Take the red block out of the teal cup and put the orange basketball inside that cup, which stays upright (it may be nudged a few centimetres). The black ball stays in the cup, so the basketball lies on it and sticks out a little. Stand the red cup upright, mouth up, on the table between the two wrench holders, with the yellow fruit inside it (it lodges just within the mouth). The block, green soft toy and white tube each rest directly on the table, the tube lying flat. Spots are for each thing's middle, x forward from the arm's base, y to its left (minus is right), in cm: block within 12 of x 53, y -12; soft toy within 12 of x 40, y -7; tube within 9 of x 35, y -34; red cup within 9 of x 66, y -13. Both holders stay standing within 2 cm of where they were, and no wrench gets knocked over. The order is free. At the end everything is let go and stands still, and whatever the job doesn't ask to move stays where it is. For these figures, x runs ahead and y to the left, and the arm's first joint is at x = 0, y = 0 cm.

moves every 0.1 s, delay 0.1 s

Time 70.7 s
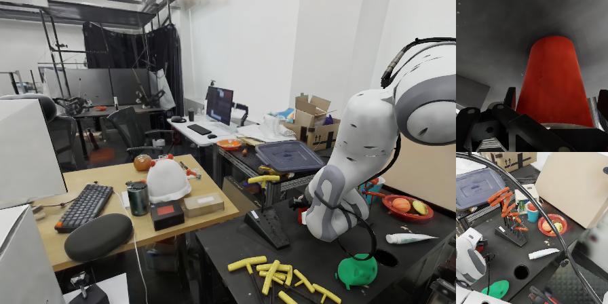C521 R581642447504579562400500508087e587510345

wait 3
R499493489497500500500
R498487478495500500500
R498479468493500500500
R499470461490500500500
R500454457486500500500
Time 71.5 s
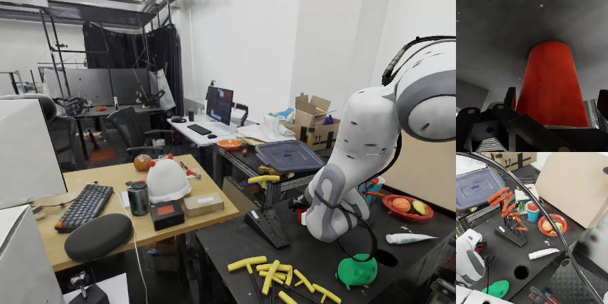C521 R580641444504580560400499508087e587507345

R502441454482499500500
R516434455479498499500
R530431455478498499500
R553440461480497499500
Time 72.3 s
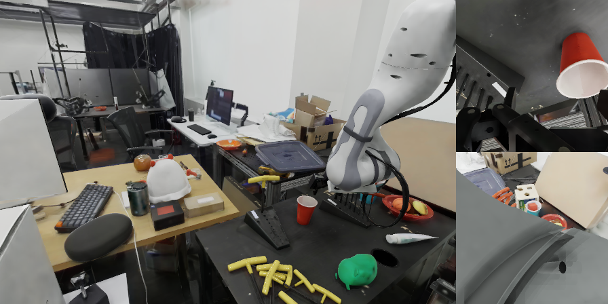C521 R598616435503591541400501507087e607470349

R576468474490494501500
R574468474490494501500
R572468473490494501500
R573468474490494500500
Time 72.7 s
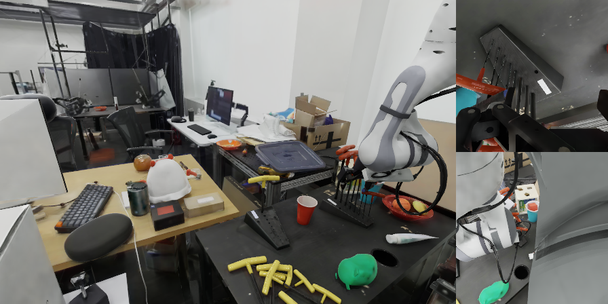C521 R623609434502594535400501503087e628459354

R572468474490494500500
R571470478490494500500
R570472481490494500500
R567478494489494500470
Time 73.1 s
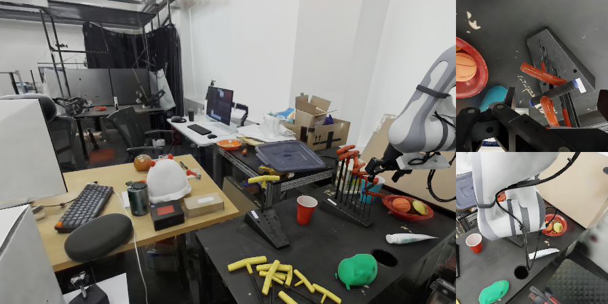C521 R646601434501596529400502500087e646451352

R563483506489493500470
R550493527488493500472
R540501543489493500482
R525513557489493500491
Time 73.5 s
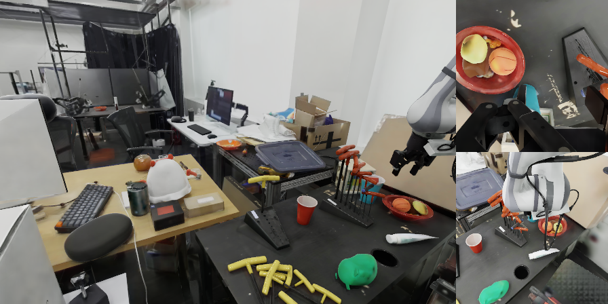C521 R667595439500598522400501495062e658449350

R514524565489494500500
R507533570489494500500
R504538573490494499500
R504540574490495499500
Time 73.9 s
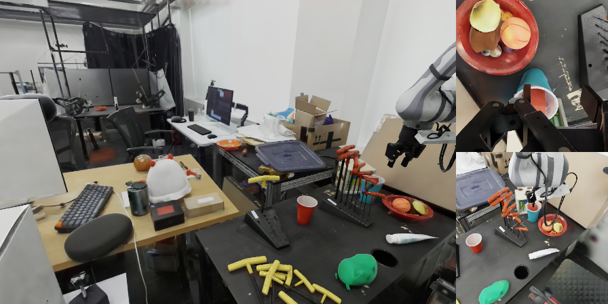C521 R672596459498599515400500490057e662458360

R505540574490495498500
R505545561491496498500
R505549548493496498500
R503553529494497497500
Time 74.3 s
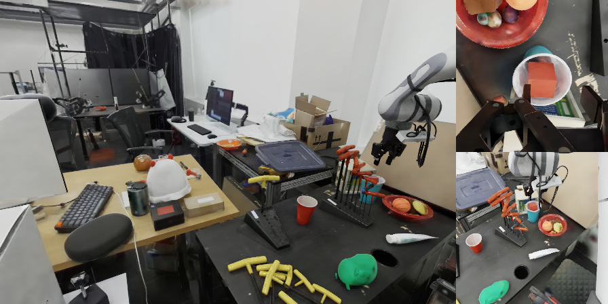C521 R673604479497599510401498487057e663476372

R503554515495498497500
R502540506495498497500
R502525500496498497500
R501512498496498497500
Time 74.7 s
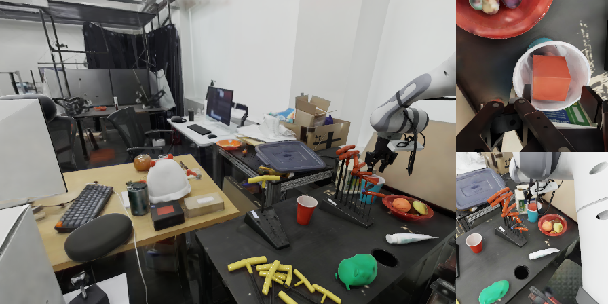C521 R673617485497600508401498486057e663490378

R501504496496498497500
R501503494496498497500
R501504492495498497500
R501506490495498497500
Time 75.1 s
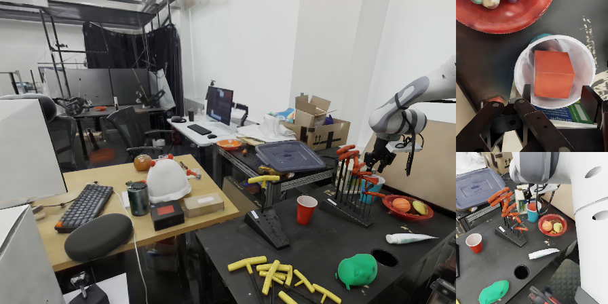C521 R673617487497600509401498486057e663493379

R501506490495498497500
R501507490495498497500
R501507490495498497500
R501507490495498497500
R501507490495498497500
R501507490495498497500
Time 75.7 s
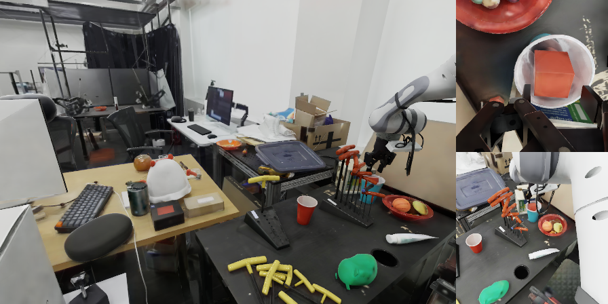C521 R673617487497600508401498486057e663493379

R501506492497499497500
R500504495
R499502498
hold
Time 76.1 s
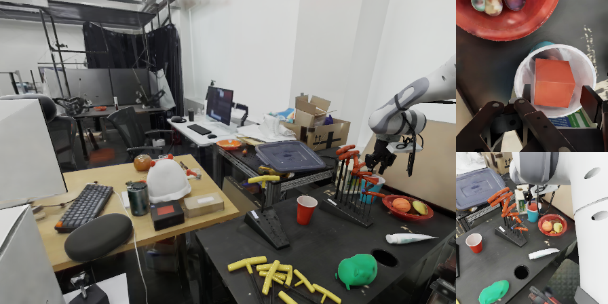C521 R674619485498600505401499484057e663493379

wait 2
R499505499499500499500
R500511499499499499500
R501515499
R502518500
